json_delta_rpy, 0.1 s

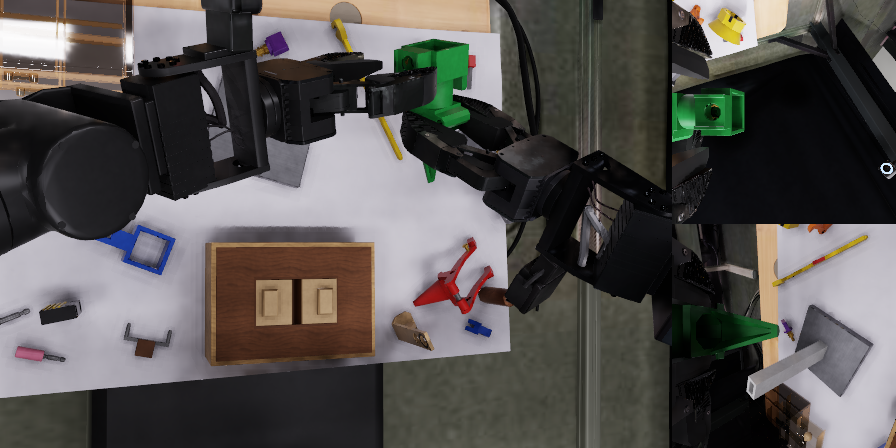R 433 -94 275, 57 43 -70, -34 90 28, 40. L 463 -44 321, 34 -90 -28, -35 -40 85, 62. Camera 292 202 876, 4 -30 -95, -1 -95 30

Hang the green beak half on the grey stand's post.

{"right": {"grip": 0.00}, "left": {"position": {"x": 3.5, "y": -6.6, "z": -2.0}, "grip": 0.74}}
